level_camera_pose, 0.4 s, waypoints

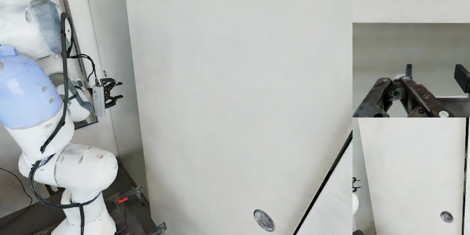R -273 428 924, 67 13 73, -9 99 -10, 60. Camera 737, 0 54 84, 100 0 0
R432607481567513573491599490060

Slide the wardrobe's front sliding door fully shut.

R432606481567513573492599491060
